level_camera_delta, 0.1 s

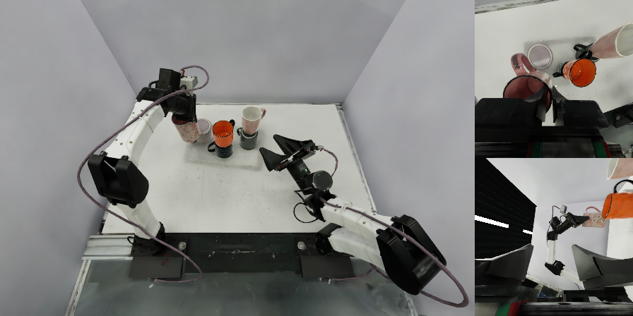R 106 547 377, -52 -32 79, -34 93 14, 84. L -175 621 554, 27 77 58, 96 -14 -26, 8. Camera 858, 0 86 51, 100 0 0

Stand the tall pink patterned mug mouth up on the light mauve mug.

L511496511513506505492
